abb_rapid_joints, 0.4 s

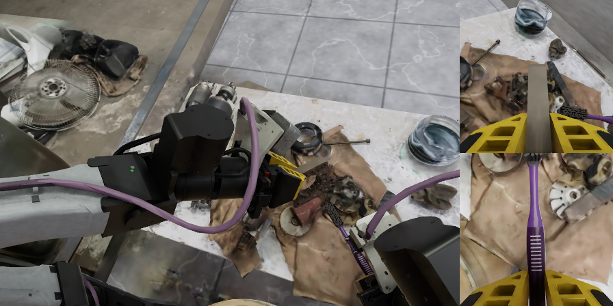R joints 48 66 43 -43 3 6, 178 -128 101, 30 25 -92, 66 -75 1, 11. L joints -41 82 42 8 14 -15, 282 11 148, 46 -72 -51, -66 -67 35, 15. Camera 95 -23 561, 42 30 -86, 33 -93 -16
T_ROB_R: MoveAbsJ [47.8,66.0,42.5,-43.3,3.4,5.8], vmax, fine, tool0;
T_ROB_R: g_MoveTo 11.4;
T_ROB_L: MoveAbsJ [-41.3,82.3,42.3,8.1,13.8,-15.1], vmax, fine, tool0;
T_ROB_L: g_MoveTo 15.0;

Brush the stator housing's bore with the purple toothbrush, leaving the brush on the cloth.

T_ROB_R: MoveAbsJ [46.9,65.4,48.5,-49.0,1.1,1.6], vmax, fine, tool0;
T_ROB_R: g_MoveTo 0.0;
T_ROB_L: g_MoveTo 0.0;
